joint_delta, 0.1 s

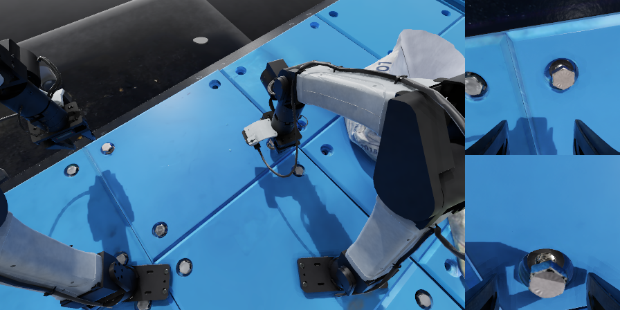R joints 19 115 79 -55 0 -90, 343 -133 18, -2 -1 -100, 94 33 -2, 63. L joints 21 109 86 -68 0 -7, 327 376 87, -1 0 -100, 47 -88 0, 47. Camera 67 13 566, 40 -3 -92, -4 -100 2

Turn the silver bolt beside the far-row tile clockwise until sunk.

R502503502501498503501 L500500500500500500501
